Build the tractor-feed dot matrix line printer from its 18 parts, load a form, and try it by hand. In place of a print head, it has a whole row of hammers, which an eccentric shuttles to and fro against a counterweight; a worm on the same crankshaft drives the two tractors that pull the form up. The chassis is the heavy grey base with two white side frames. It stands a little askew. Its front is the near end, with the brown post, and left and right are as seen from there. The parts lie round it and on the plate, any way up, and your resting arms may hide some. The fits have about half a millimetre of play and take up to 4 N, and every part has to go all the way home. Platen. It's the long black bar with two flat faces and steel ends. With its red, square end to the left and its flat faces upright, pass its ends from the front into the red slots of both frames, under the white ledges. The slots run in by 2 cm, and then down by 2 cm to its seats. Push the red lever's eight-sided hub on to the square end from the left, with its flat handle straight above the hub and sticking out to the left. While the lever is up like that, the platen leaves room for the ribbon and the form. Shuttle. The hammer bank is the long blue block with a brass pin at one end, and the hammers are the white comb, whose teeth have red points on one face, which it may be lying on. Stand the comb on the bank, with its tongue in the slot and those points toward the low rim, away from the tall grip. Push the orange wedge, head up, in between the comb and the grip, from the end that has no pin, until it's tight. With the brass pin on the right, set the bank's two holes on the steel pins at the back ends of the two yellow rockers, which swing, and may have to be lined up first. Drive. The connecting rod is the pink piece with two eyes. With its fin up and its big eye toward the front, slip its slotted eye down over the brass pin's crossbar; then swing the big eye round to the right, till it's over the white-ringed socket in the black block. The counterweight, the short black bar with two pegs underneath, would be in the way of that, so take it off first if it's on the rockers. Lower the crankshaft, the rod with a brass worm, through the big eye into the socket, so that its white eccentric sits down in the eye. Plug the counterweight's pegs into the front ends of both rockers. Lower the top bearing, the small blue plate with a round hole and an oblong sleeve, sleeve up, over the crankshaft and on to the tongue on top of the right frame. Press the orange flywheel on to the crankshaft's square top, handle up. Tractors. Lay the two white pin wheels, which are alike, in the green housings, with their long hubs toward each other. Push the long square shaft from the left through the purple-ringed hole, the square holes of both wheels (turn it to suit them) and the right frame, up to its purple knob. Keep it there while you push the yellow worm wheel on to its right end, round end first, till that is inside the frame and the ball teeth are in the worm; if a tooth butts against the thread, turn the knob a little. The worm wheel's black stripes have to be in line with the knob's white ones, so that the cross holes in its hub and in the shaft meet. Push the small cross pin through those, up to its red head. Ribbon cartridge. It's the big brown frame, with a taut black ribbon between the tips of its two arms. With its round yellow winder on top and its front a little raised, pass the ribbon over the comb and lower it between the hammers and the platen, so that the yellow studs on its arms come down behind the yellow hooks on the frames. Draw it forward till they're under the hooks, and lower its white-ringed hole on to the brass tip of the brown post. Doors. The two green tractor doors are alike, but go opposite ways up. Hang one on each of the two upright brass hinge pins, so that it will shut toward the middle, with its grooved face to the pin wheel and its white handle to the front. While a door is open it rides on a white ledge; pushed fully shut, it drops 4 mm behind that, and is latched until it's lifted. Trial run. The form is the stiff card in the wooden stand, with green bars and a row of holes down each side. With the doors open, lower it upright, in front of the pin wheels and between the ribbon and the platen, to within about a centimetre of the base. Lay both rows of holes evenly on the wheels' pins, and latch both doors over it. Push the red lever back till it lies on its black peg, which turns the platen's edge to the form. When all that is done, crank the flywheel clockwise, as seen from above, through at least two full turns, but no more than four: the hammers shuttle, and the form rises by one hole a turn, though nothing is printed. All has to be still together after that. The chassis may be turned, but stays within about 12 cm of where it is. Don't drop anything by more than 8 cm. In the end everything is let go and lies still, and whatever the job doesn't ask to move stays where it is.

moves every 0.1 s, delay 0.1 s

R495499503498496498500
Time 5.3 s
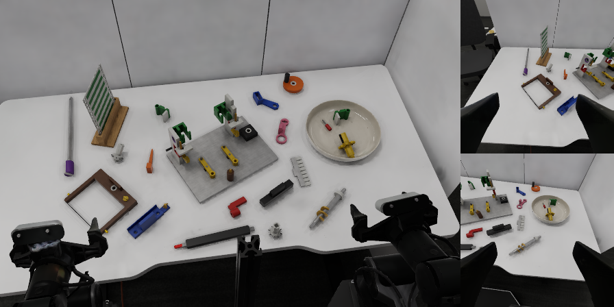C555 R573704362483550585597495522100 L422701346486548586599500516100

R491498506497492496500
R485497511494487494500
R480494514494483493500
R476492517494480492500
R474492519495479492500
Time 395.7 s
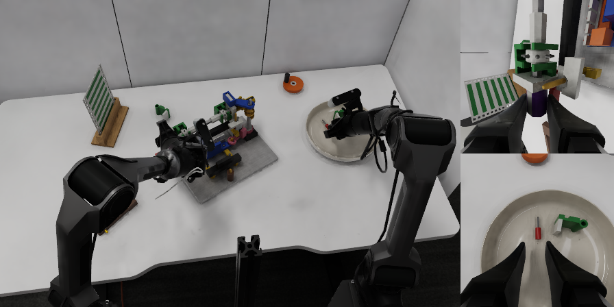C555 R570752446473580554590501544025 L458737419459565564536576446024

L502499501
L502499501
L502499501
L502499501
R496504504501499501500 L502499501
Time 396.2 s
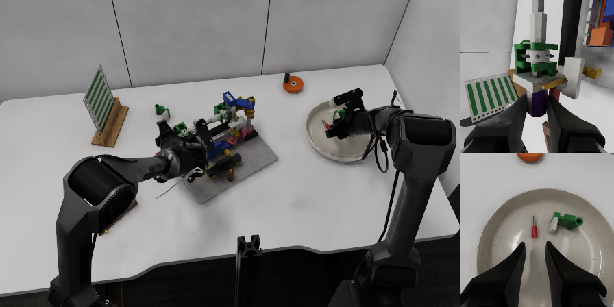C555 R572752446475580554591500542025 L458737419459565564536576446024

R493509508502498501500 L502499501
R492513511502497501500 L502499501
R492515512501498501500 L502499501
R494512511501498501500 L502499501
R493510509 L502499501
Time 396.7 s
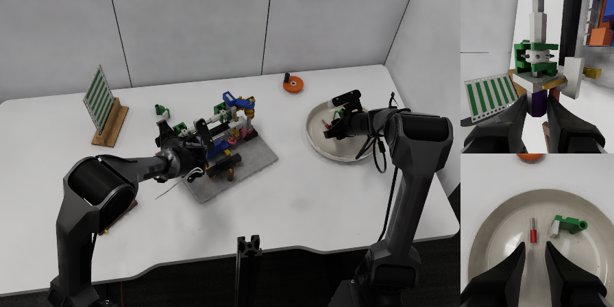C555 R571756449474579555590500543025 L458737419459565564536576446024

R493509508 L502499501
R493509508 L502499501
R493509508 L502499501
R493509508 L502499501
R494507506 L502499501
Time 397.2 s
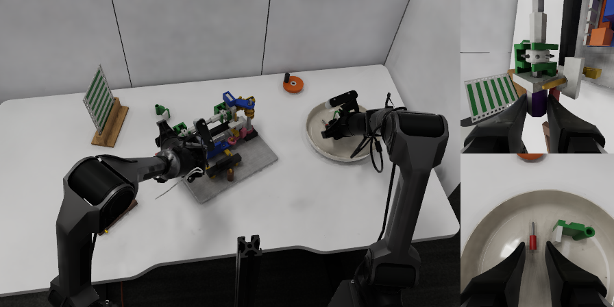C555 R570759451473579555590500544025 L458737419459565564536576446024

R495505504 L502499501
R496503503 L502499501
R496502503 L502499501
R496502503 L502499501
R496503502 L502499501
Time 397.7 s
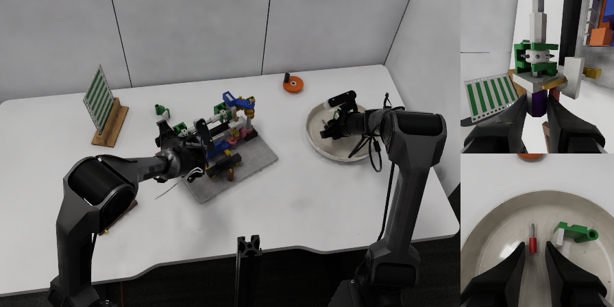C555 R570759452473579555590500544025 L458737419459565564536576446024

R496502501 L502499501
R498501501 L502499501
L502499501
L502499501
L502499501
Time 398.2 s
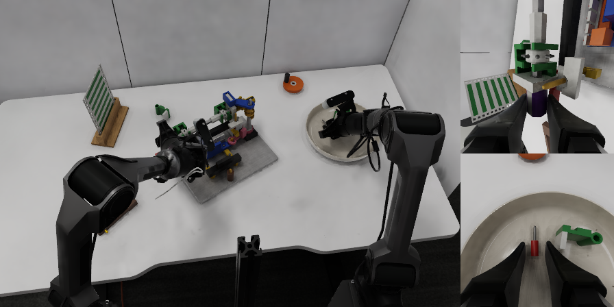C555 R569760453472579555590500544025 L458737419459565564536576446024

L502499501
L502499501
L502499501
R500500500500500500474 L502499501
R500500500500500500474 L502499501
R500500500500500500488 L502499501
R500500500500500500492 L502499501
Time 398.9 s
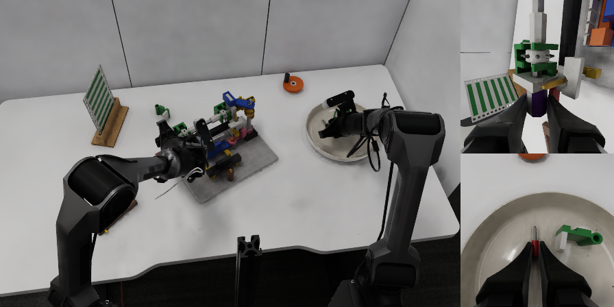C555 R569760453472579555590500544008 L458737419459565564536576446024

R500500500500500500492 L502499501
R500501499500500500492 L502499501
L502499501
L502499501
L502499501
L502499501
L502499501
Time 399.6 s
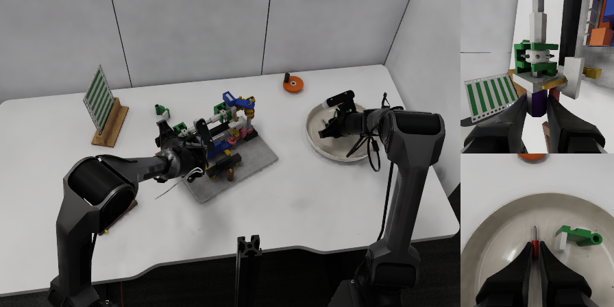C555 R569760453472578555590500544008 L458737419459565564536576446024

L502499501
L502499501
L502499501
L502499501
L502499501
L502499501
L502499501
L502499501
L502499501
R500493500 L502499501
R499485500 L502499501
R498476501500501501492 L502499501
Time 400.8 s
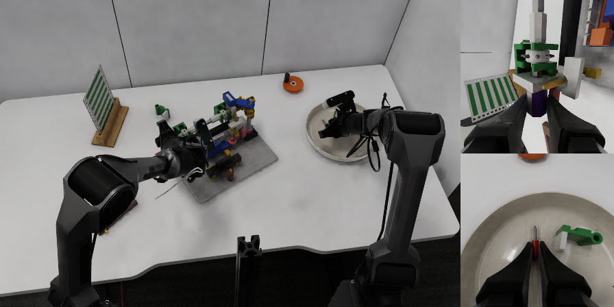C555 R569760453472578555590500544008 L458737419459565564536576446024

R497469503501501502492 L502499501
R491467506500505508492 L502499501
R485467509498509513492 L502499501
R480470510496512517492 L502499501
R479472510495514519492 L502499501
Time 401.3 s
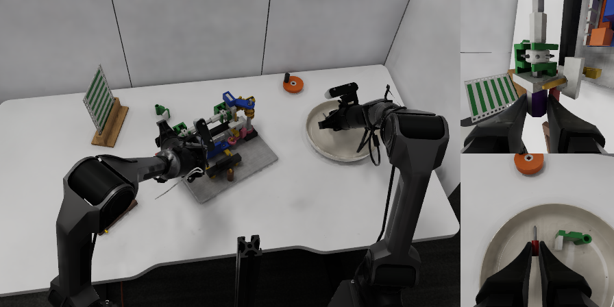C555 R567753453471579555592507538008 L458737419459565564536576446024

R479475509495514519492 L502499501
R479476509495514519492 L502499501
R479477509494514518492 L502499501
R479478509493514518492 L502499501
R479478508493514518492 L502499501
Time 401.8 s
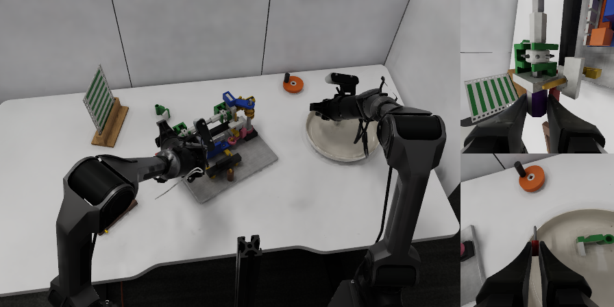C555 R559746455464576554593536512008 L458737419459565564536576446024

R479479507493513518492 L502499501
R479479507492513518492 L502499501
R479479507492513518492 L502499501
R479480506491513518492 L502499501
R480482505490513518492 L502499501
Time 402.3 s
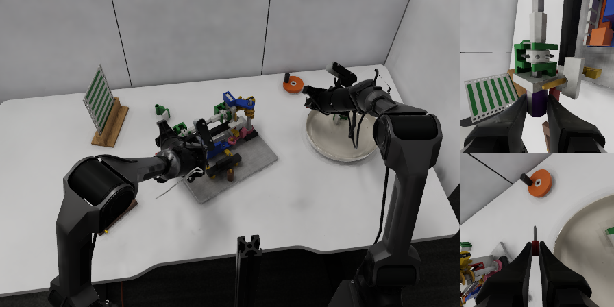C555 R552741457458573553583555490008 L458737419459565564536576446024

R480482504490512518492 L502499501
R480483504489512517492 L502499501
R480484503489512517492 L502499501
R480484503488512517492 L502499501
R480485502488512516492 L502499501
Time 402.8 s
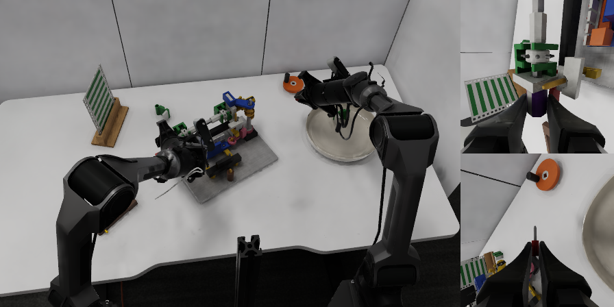C555 R544736459450570551561570463008 L458737419459565564536576446024

R480485502487512516492 L502499501
R480485501487512516492 L502499501
R480485500486512516492 L502499501
R480485500486512515492 L502499501
R480485499486511515492 L502499501
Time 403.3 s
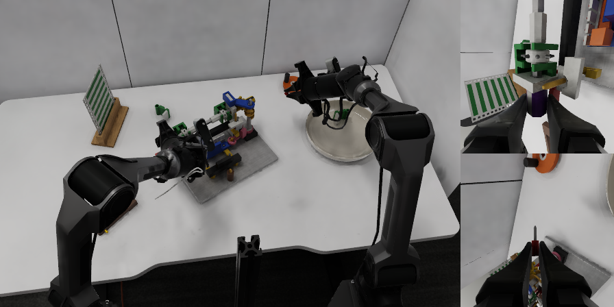C555 R536731459445568548535571439008 L458737419459565564536576446024

R481485499486511515492 L502499501
R481485499485511515492 L502499501
R481486498485512515492 L502499501
R481486497484512514492 L502499501
R481486497484511514492 L502499501
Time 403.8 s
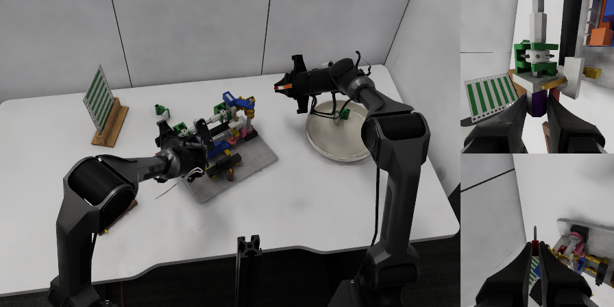C555 R529727458440566545508561421008 L458737419459565564536576446024

R482485497484511514492 L502499501
R482486497484511513492 L502499501
R482487496483511513492 L502499501
R482487496483511512492 L502499501
R482487495482511512492 L502499501
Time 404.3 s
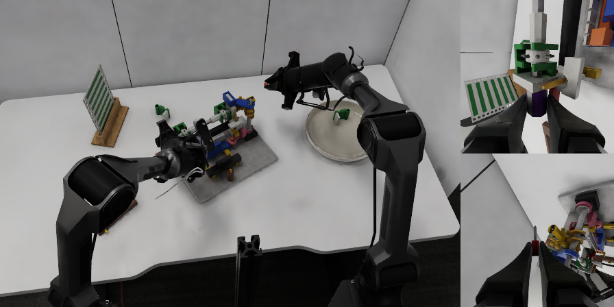C555 R522723457435564541483540410008 L458737419459565564536576446024

R483488495482511512492 L502499501
R483489494482511512492 L502499501
R483492494482511511492 L502499501
R484494495484510510492 L502499501
R489495496488506507492 L502499501
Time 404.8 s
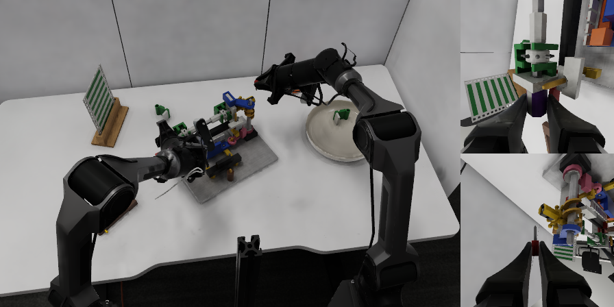C555 R515720455432563537463513408008 L458737419459565564536576446024

R493499498493503505492 L502499501
R495501499496502503492 L502499501
R496503499497502503492 L502499501
R496504499496502503492 L502499501
R496507498496502503492 L502499501
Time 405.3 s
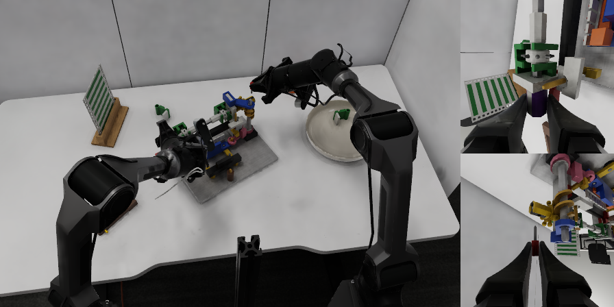C555 R513721454430563534458503409008 L458737419459565564536576446024

R497506498496502502492 L502499501
R497503499 L502499501
L502499501
L502499501
R499498501 L502499501
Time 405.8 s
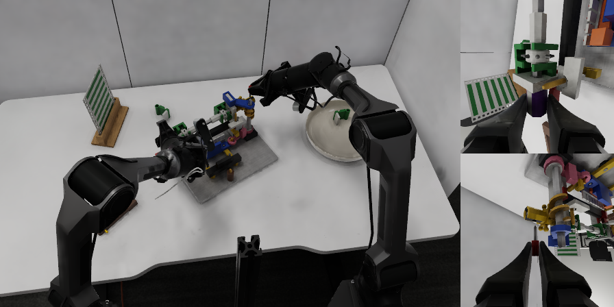C555 R512724453430563533457499410008 L458737419459565564536576446024

R500498501 L502499501
R500498501 L502499501
R500498501 L502499501
L502499501
L502499501
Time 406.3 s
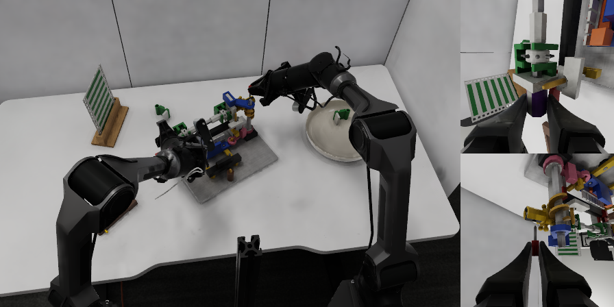C555 R512724453430563533456498410008 L458737419459565564536576446024

L502499501
L502499501
L502499501
L502499501
R501500501502500501492 L502499501
R503501501503501501492 L502499501
R504502500504501502492 L502499501
R504503499504500501492 L502499501
R504501499505500502492 L502499501
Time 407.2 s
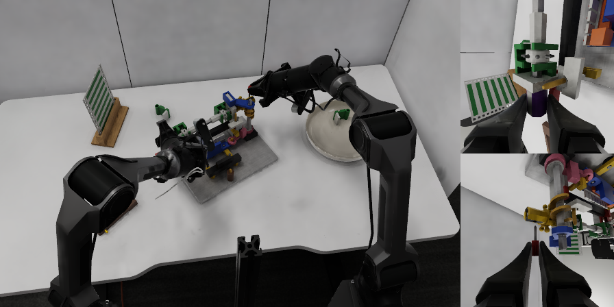C555 R512724453429562535455499411008 L458737419459565564536576446024

R504500499505500502492 L502499501
R504499499503500501492 L502499501
R504499500 L502499501
R505498500 L502499501
R505498500 L502499501
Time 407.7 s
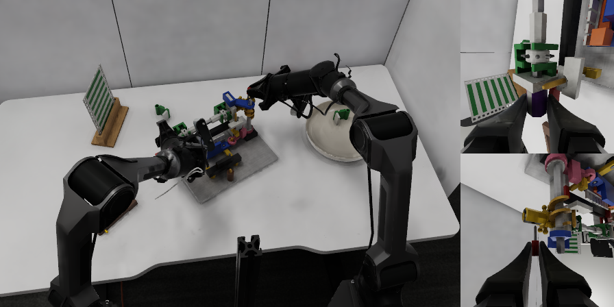C555 R511725453427558536456501410008 L458737419459565564536576446024

R505499500 L502499501
R504499500 L502499501
R503500500 L502499501
L502499501
L502499501
L502499501
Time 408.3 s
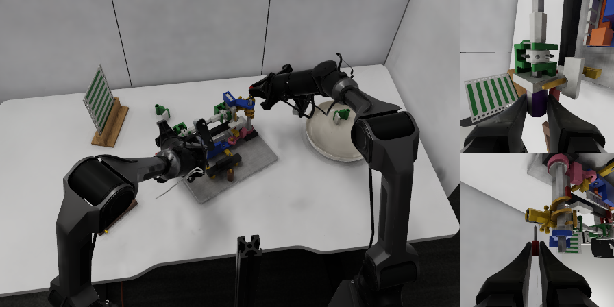C555 R512725453428558537456502410008 L458737419459565564536576446024

L502499501
L502499501
L502499501
R498501499 L502499501
R497501498 L502499501
R497501498 L502499501
R497500499 L502499501
R497503500 L502499501
R497506500 L502499501
R498507500 L502499501
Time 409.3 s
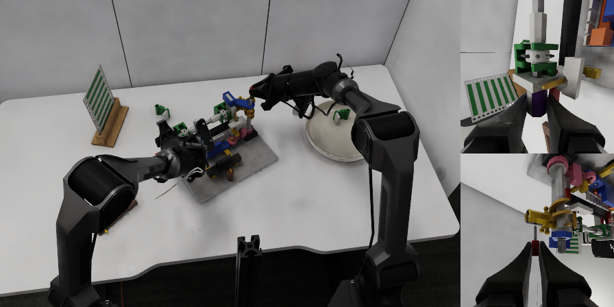C555 R513725453428558538455502411008 L458737419459565564536576446024

R498509500 L502499501
R498509500 L502499501
R498508499 L502499501
R498508499 L502499501
R498507499 L502499501
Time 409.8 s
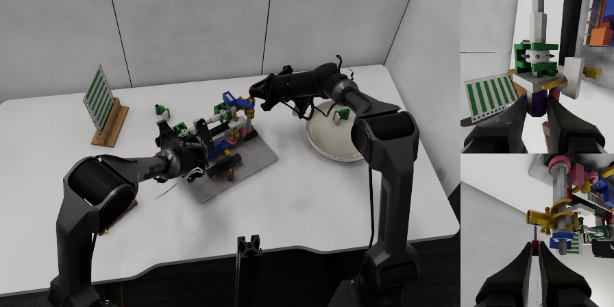C555 R512725453428557538455503411008 L458737419459565564536576446024

R498507499 L502499501
R498507499 L502499501
R498506499 L502499501
R498504499 L502499501
R499502499 L502499501
L502499501
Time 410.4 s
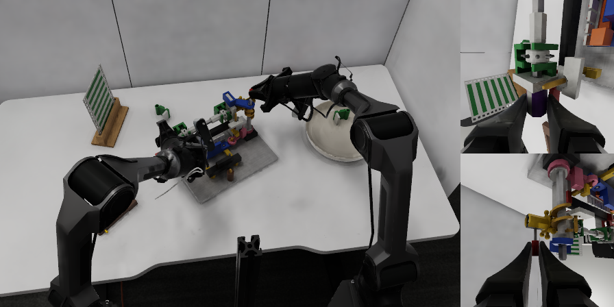C555 R512727453428558538455502411008 L458737419459565564536576446024

L502499501
L502499501
L502499501
R499499500501500501492 L502499501
R498498500502500502492 L502499501
R498498500 L502499501
R499498500 L502499501
R499500500 L502499501
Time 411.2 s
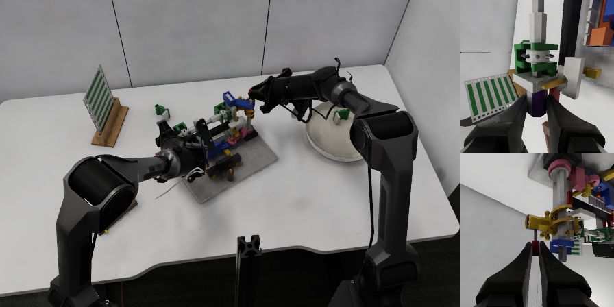C555 R512727453428557539455503411008 L458737419459565564536576446024

R499502500 L502499501
R499503501 L502499501
R498505501 L502499501
R499503501 L502499501
R499502501 L502499501
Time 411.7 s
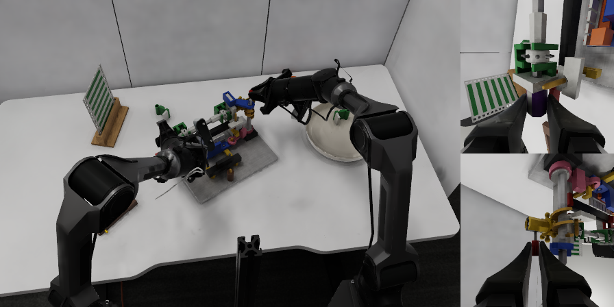C555 R512728453427556539455504411008 L458737419459565564536576446024

R498502501 L502499501
R499502501 L502499501
R499502501 L502499501
R499502501 L502499501
R499502501 L502499501
R499502501 L502499501
R499502501 L502499501
R499502501 L502499501
R499502501 L502499501
R499502501 L502499501
R499502501 L502499501
R499497501 L502499501
R499492500501501500492 L502499501
R499493501 L502499501
R499494501 L502499501
R498493500 L502499501
R498493500 L502499501
R498493500 L502499501
R498494499 L502499501
R499494500 L502499501
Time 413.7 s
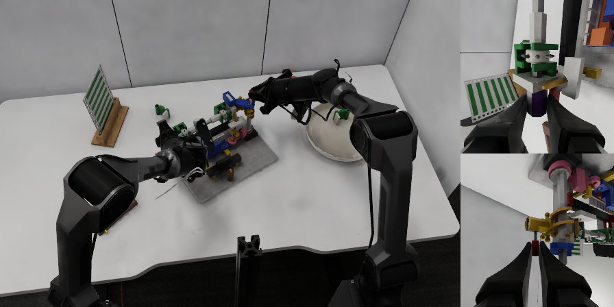C555 R512728453428556540454503411009 L458737419459565564536576446024

R499495500 L502499501
R499495500 L502499501
R500495501 L502499501
R500496501 L502499501
R500496501 L502499501
R500496500 L502499501
R500497500 L502499501
R500497501 L502499501
L502499501
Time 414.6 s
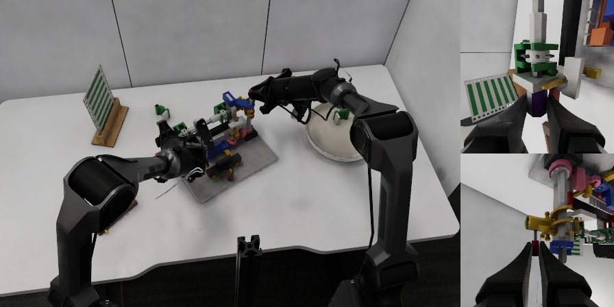C555 R512727453428557540454504411009 L458737419459565564536576446024

L502499501
R500499500500500502492 L502499501
R501500500500500503492 L502499501
R501500500500500503492 L502499501
L502499501
R500501500 L502499501
R500503500 L502499501
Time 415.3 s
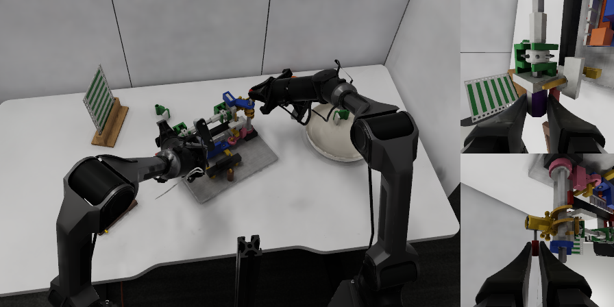C555 R512727453427555540454504411009 L458737419459565564536576446024

R500505500 L502499501
R500507500 L502499501
R500506500 L502499501
R500506501 L502499501
R500506500 L502499501
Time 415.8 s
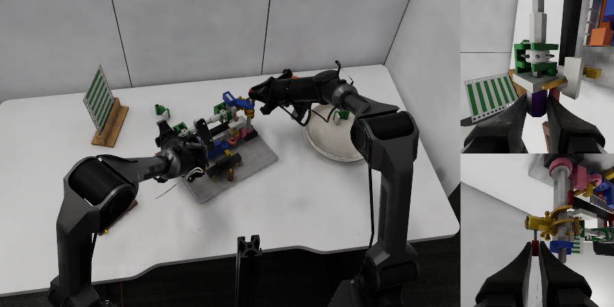C555 R512727453427554541454504411009 L458737419459565564536576446024

R500506500 L502499501
R500506500 L502499501
R500506500 L502499501
R500506500 L502499501
R500506500 L502499501
R500505500 L502499501
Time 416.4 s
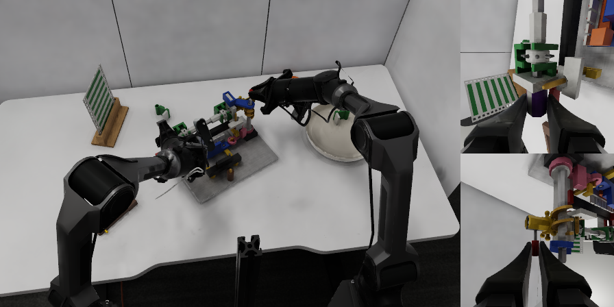C555 R512727453426554541454504411009 L458737419459565564536576446024

R500505500 L502499501
R500504500 L502499501
R500503500 L502499501
R500502500 L502499501
L502499501
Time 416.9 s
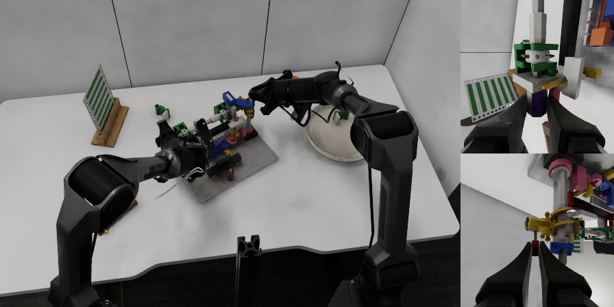C555 R512728453426554540454503411009 L458737419458565564536576446024

L502499501
hold
L502499501
R498497499501500500492 L502499501
R497492498 L502499501
R497493498
R497493498 L502499501
R497493498 L502499501
R497493498
R497493498 L502499501
R497493498 L502499501
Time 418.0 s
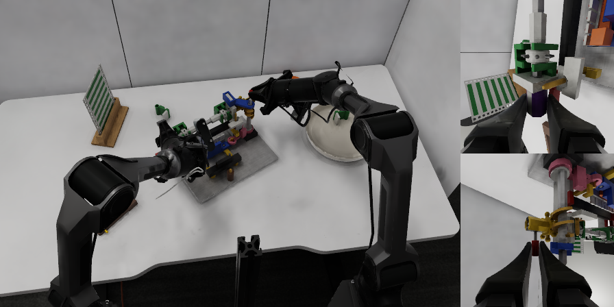C555 R512728453426554541453503412009 L458737419458565564536576446024

R497494498 L502499501
R497494498 L502499501
R498494498 L502499501
R498495498 L502499501
R498495498 L502499501
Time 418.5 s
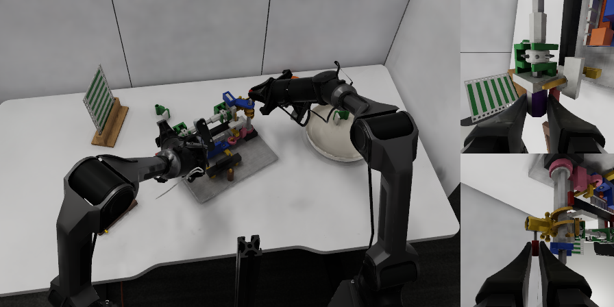C555 R512728453427555541453504412009 L458737419458565564536576446024

R498496499 L502499501
R498497499 L502499501
R498498499 L502499501
R498498499 L502499501
R498498499 L502499501
R499499499 L502499501
L502499501
L502499501
L502499501
R501500500501500503492 L502499501
R503501502501500504492 L502499501
R503500502501500505492
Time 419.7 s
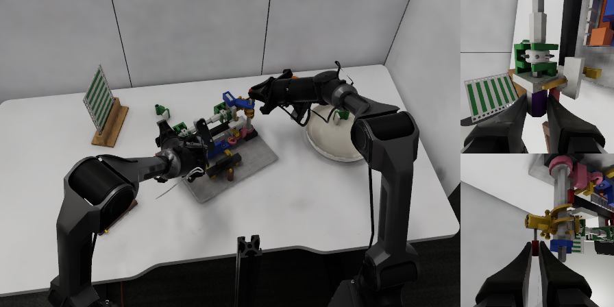C555 R512727453426553542453504412009 L458737419458565564536576446024

R502500502501500505492 L502499501
R502503501501500503492
R507508503
R513514504499502497492 L502499501
R514517504499502496492
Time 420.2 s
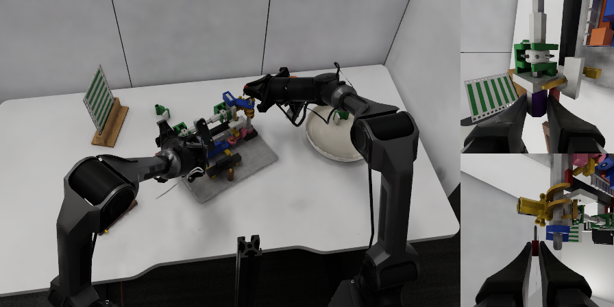C555 R509723453421545541454502411009 L458737419458565564536576446024

R514520504499502496492
R514522505498502496492 L502499501
R514522504498502496492
R514522504497502496492
R514522504497502496492 L502499501
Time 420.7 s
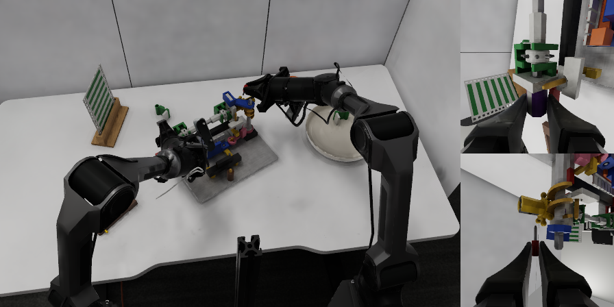C555 R508723453421545542455503411009 L458737419458565564536576446024

R515522503497502496492
R515521504497503496492 L502499501
R515521504497503496492 L502499501
R512519503498502496492 L502499501
R511514503499502497492 L502499501
R509508503
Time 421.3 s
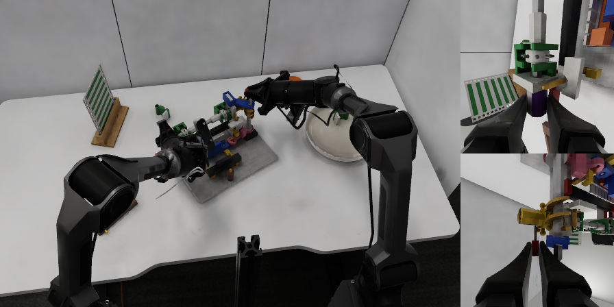C555 R509726453421546541455501411009 L458737419458565564536576446024

R506506502
R505505502 L502499501
R505505501 L502499501
R504505501
R503504500 L502499501
R502504499 L502499501
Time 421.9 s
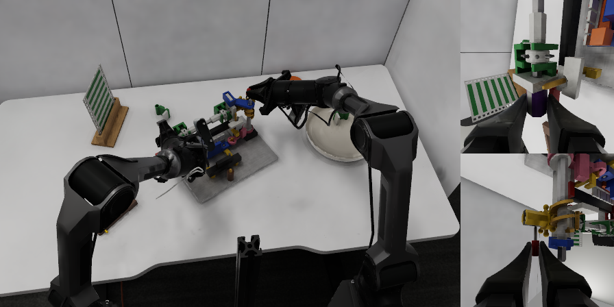C555 R511726453422547542454502411009 L458737419458565564536576446024

R501504499 L502499501
R501503499
R501503499
R501503500 L502499501
R501503500
R501502500 L502499501
R500502500 L502499501
R500502500
R500502500 L502499501
L502499501
hold
L502499501
R500497499
R500493500 L502499501
R499491499
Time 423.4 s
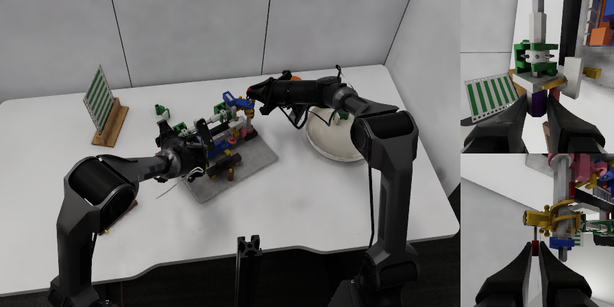C555 R511726453422547542453502412009 L458737419458565564536576446024

R497489497
R497490497
R496491498 L502499501
R496492498
R495492498
